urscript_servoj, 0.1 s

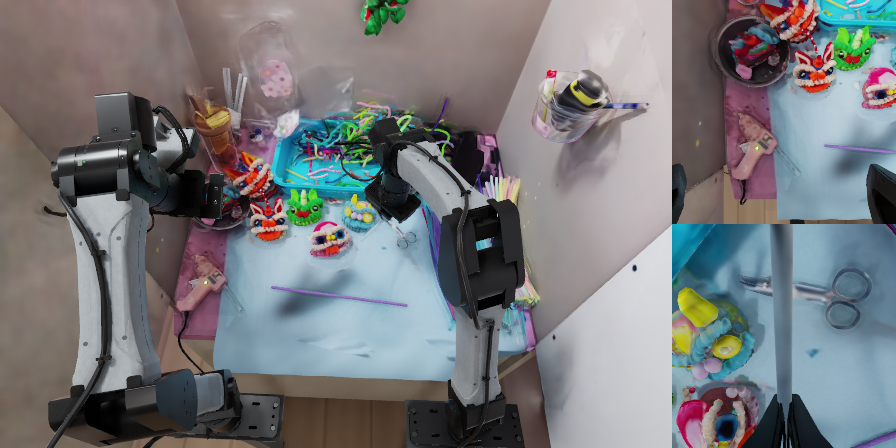R joints 19 119 101 -66 0 63, 401 -81 102, 10 4 -99, -68 -72 -10, 6. L joints 12 76 98 -83 6 11, 277 260 320, 49 0 -87, -1 -100 -1, 98. Camera -106 1 860, 54 3 -84, 4 -100 -1
servoj([0.3346, 2.0685, 1.7544, -1.1452, -0.0060, 1.0915]) # right
rq_move(240) # right
servoj([0.2088, 1.3325, 1.7069, -1.4446, 0.0980, 0.1906]) # left
rq_move(0) # left

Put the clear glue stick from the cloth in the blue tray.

servoj([0.3349, 2.1393, 1.8689, -1.1310, -0.0093, 1.2653]) # right
rq_move(255) # right
